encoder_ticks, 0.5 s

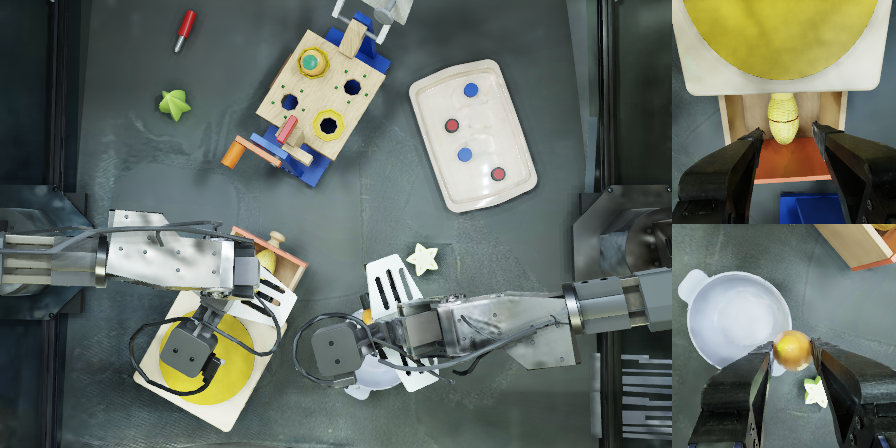R joints 11 2 17 1 51 -6, -86 -56 134, -8 31 -95, 95 30 2, 27. L joints -2 5 14 -10 75 117, -45 117 123, -16 8 -98, 46 89 0, 37. Camera -7 -7 856, 6 0 -100, 0 -100 0
2172,2071,2242,2055,2629,1981,27,2022,2107,2208,1934,2901,3376,37

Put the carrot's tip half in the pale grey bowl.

2245,2184,2203,2088,2599,1895,0,2022,2107,2208,1934,2901,3376,38
